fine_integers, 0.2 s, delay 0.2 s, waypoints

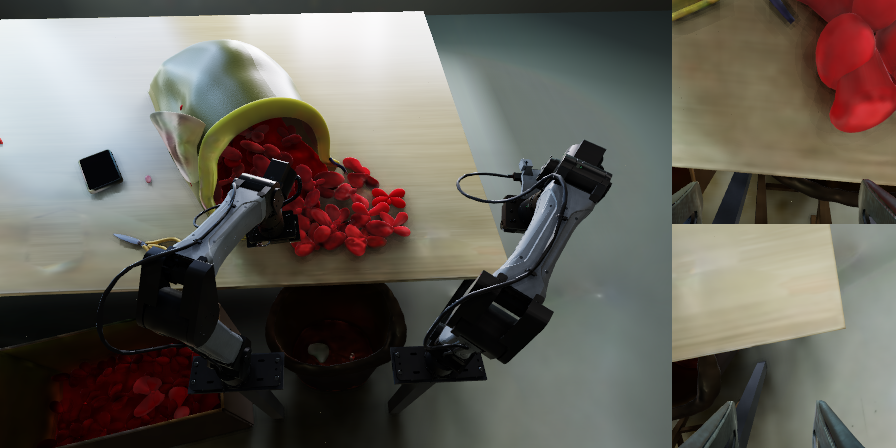R 219 -377 252, 33 -5 -94, -17 -98 -1, 38. L 278 140 130, 19 3 -98, 11 -99 -1, 73. Camera -189 17 898, 55 -3 -83, -4 -100 0
21864,-37730,25189,30612,-2687,5241,3757,27816,14023,12952,-31039,-1699,-2944,7311

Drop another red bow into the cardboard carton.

21858,-37741,25211,30649,-2598,5240,3792,29438,6989,13452,-31204,371,-3661,7440
